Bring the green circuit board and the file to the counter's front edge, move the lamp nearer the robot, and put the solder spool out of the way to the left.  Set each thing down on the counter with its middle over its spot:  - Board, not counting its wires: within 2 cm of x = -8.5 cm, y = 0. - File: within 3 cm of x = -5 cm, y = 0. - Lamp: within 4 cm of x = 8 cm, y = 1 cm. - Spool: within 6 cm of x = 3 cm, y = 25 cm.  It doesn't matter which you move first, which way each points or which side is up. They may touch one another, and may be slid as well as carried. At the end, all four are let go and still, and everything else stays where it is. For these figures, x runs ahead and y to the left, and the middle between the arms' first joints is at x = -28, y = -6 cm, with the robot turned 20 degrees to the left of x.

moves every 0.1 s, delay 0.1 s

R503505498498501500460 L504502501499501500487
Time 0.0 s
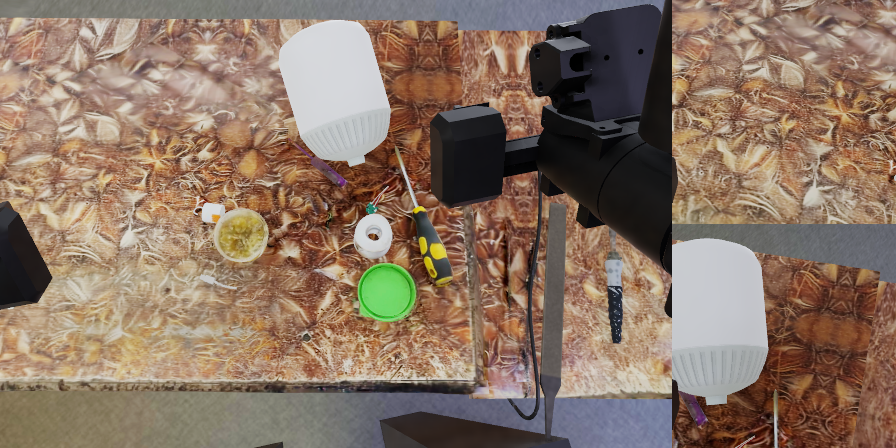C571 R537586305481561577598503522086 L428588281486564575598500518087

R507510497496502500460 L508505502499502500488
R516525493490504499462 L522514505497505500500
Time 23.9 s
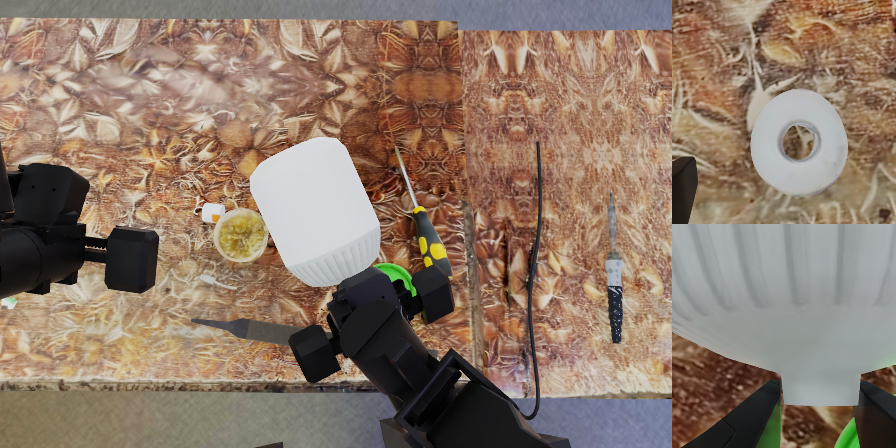C571 R506651282465563569590501544020 L435638292507591541599499485074

hold
hold
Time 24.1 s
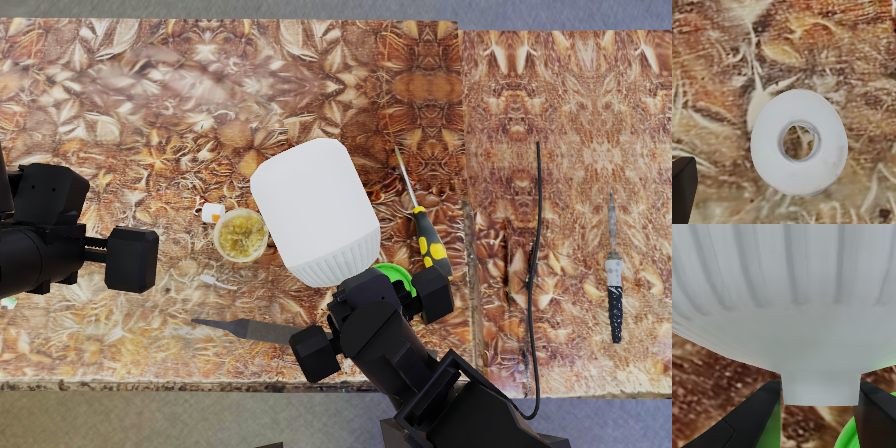C571 R506651282465563569590500544020 L435638292507591541599499485074

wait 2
R500500501500500500523
R499499501500500500523
R499499501501500500521
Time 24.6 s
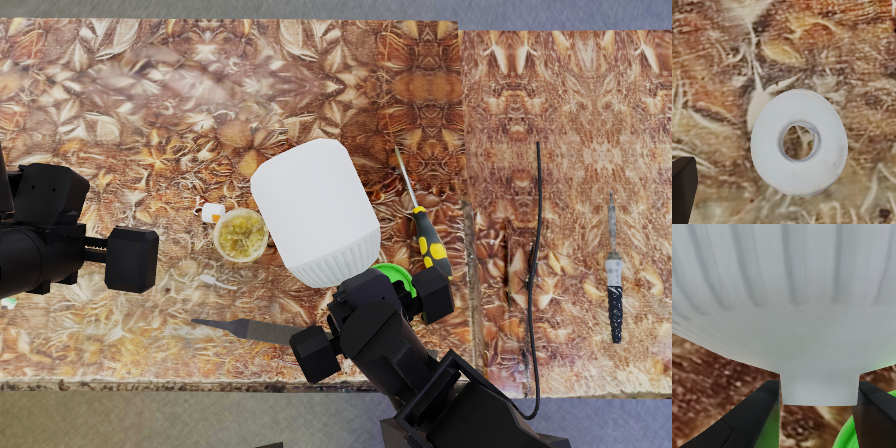C571 R506651282465563570590501544041 L435638292507591541599499485074

hold
hold
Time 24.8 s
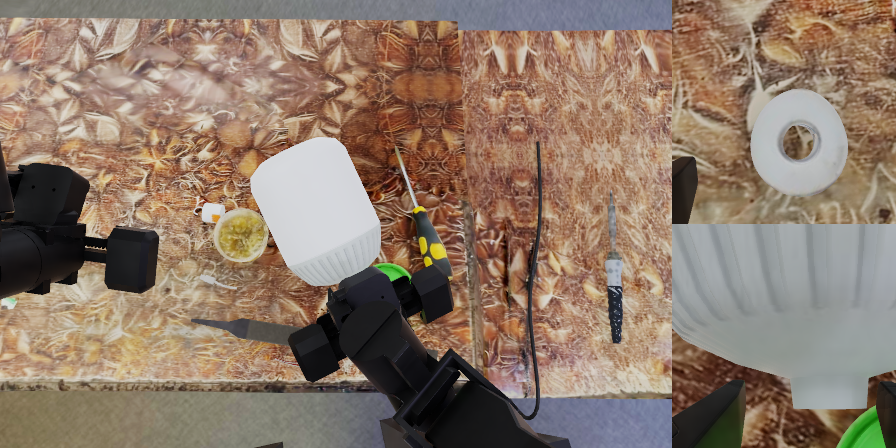C571 R505650282465562570590501544043 L435638292507591541599499485074

R501501500
hold
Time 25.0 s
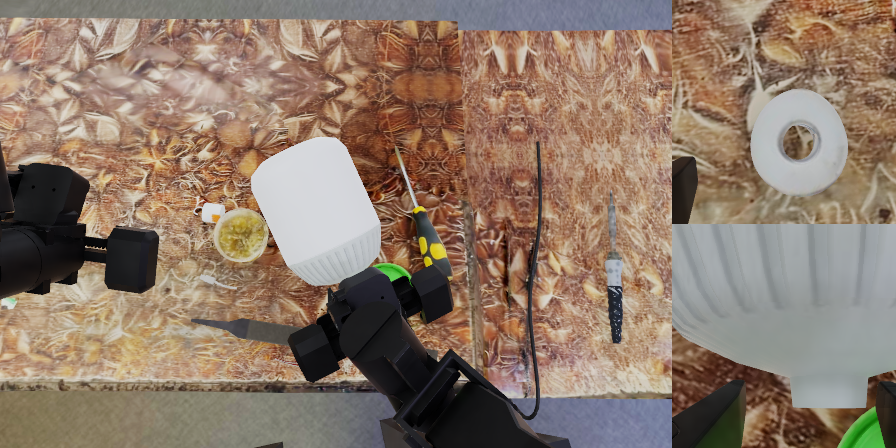C571 R505650282465562570590500544043 L435638292507591541599499485074

R503490495
R505481490
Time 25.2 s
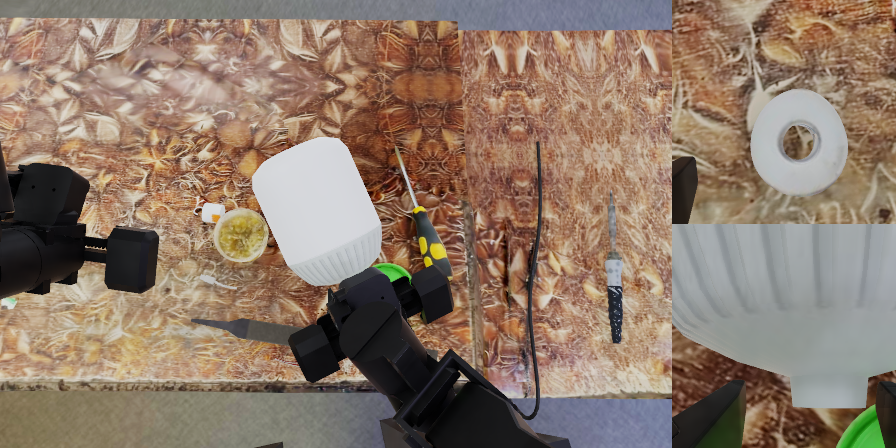C571 R506650282465562570590500544043 L435638292507591541599499485074

R505465490
R504453493
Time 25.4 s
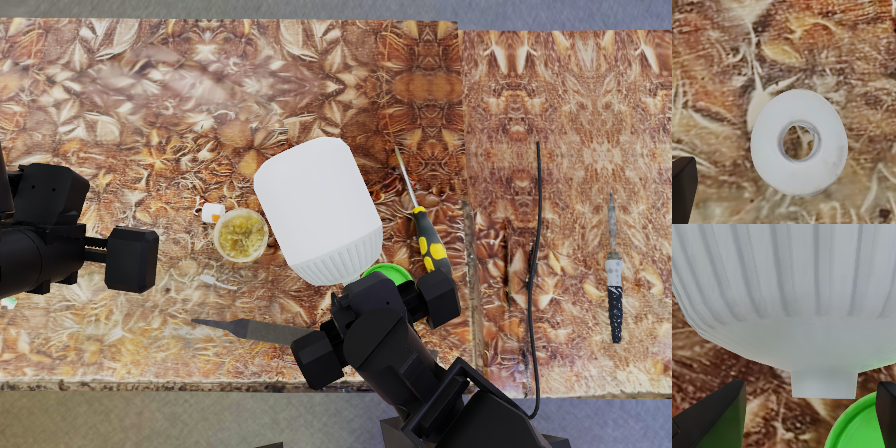C571 R507643279465563570589500545043 L435638292507591541599499485074

R502459495
R502471497
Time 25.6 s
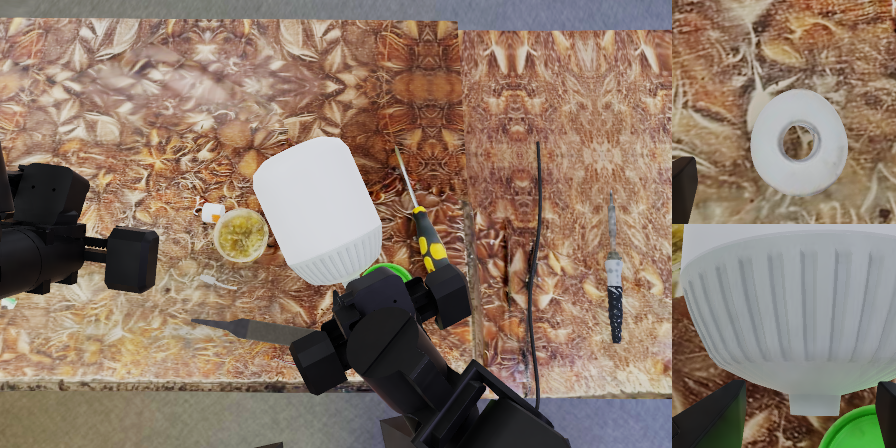C571 R507634278466563570590500544043 L435638292507591541599499485074

R500486499
R500495500
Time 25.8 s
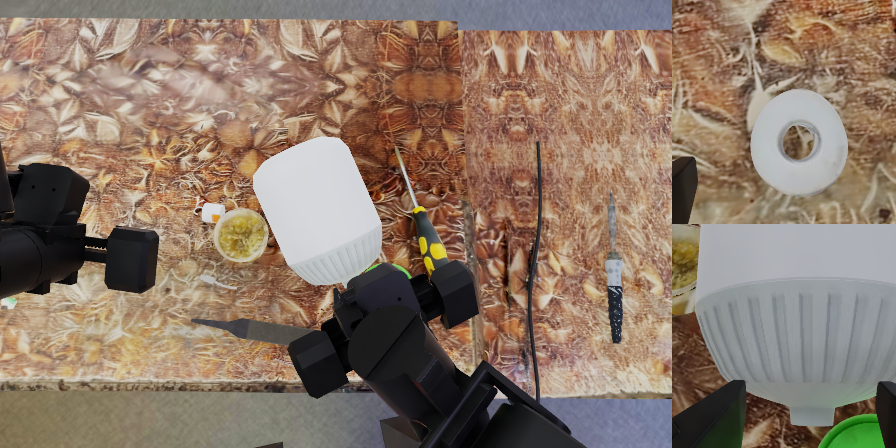C571 R507630278465563570590500545043 L435638292507591541599499485074

hold
hold
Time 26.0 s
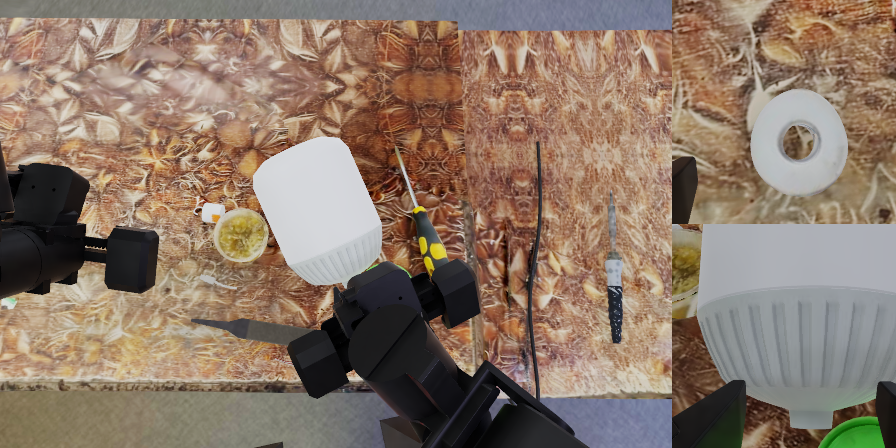C571 R507630278465562570590500544043 L435638292507591541599499485074

hold
hold
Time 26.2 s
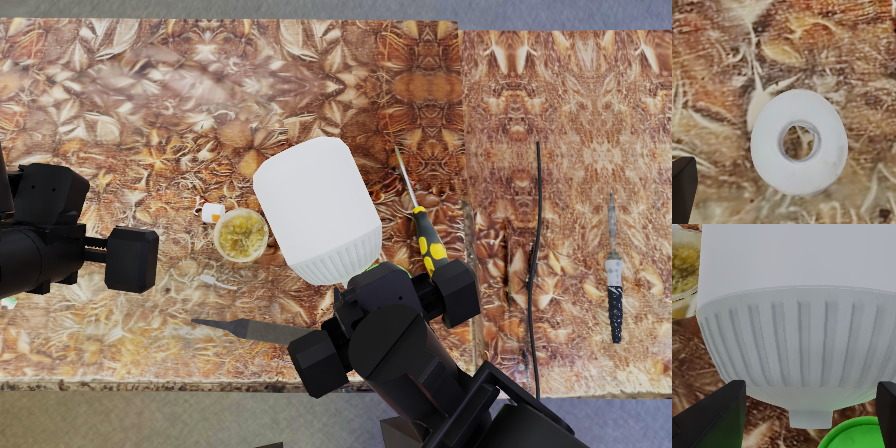C571 R507631278465562570590500544043 L435638292507591541599499485074

hold
hold
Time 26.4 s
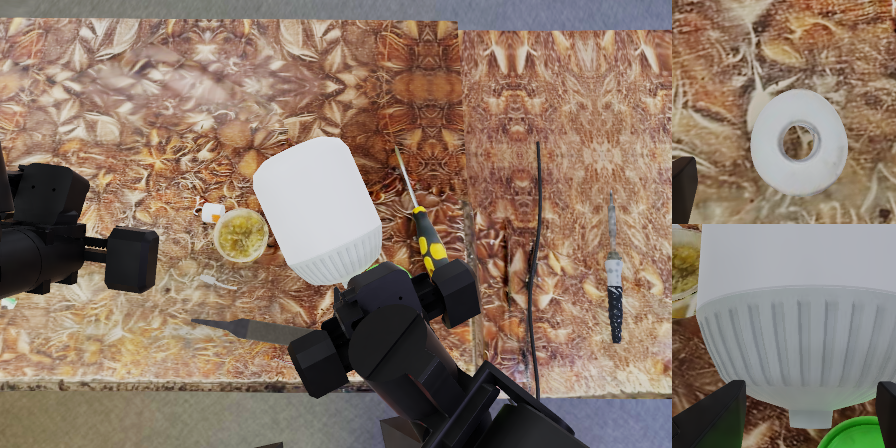C571 R507631278465562570590500544043 L435638292507591541599499485074

hold
hold
